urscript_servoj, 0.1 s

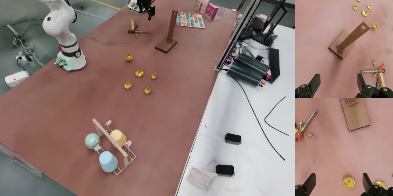R joints 20 -5 20 -119 12 115 -32, 374 -148 318, -7 15 -99, 92 -36 -12, 89. L joints 2 2 -4 -116 -40 105 70, 525 361 333, -11 -62 -77, -80 -40 44, 75. Camera 848 -1136 859, -22 56 -80, 89 45 7
servoj([0.3529, -0.0955, 0.3452, -2.0780, 0.2037, 2.0038, -0.5634]) # right
rq_move(2) # right
servoj([0.0322, 0.0378, -0.0740, -2.0180, -0.6998, 1.8388, 1.2292]) # left
rq_move(41) # left

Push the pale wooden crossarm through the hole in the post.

servoj([0.3970, -0.1121, 0.3751, -2.1365, 0.2521, 2.0740, -0.6864]) # right
servoj([0.0267, 0.0723, -0.0885, -2.0700, -0.8253, 1.8892, 1.4427]) # left
rq_move(40) # left
